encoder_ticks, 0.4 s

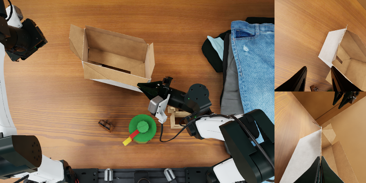R joints 24 97 21 73 -45 -56, 286 4 168, 37 93 -3, 54 -19 82, 3. L joints 13 99 107 -76 14 -22, 379 300 266, 40 -15 -90, 46 -82 34, 36. Camera 29 35 866, 32 -3 -95, -1 -100 2
2325,3147,2289,2882,1537,1412,3,2193,3176,3261,1178,2202,1801,36

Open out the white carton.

2346,3181,2261,2932,1556,1418,0,2245,2992,2858,1658,2464,1892,36
